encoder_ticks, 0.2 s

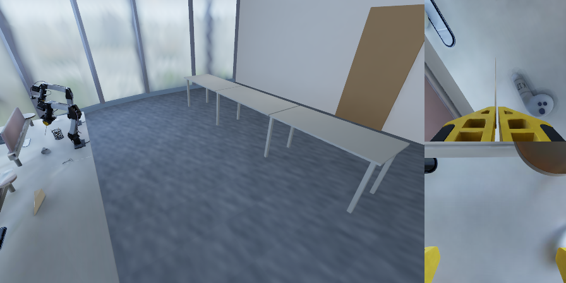R joints -13 76 97 -85 -6 -11, 267 -354 302, 46 1 -89, 0 -100 -1, 94. L joints -37 63 73 -73 -5 85, 202 181 239, 42 -20 -89, -76 46 -46, 1. Camera -226 2663 1129, -47 -73 -51, -84 54 0
1904,2910,3151,1085,1981,1920,94,1630,2759,2874,1216,1991,3019,1

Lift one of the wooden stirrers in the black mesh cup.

1904,2910,3151,1085,1981,1920,94,1556,2826,2985,1169,1989,2997,0
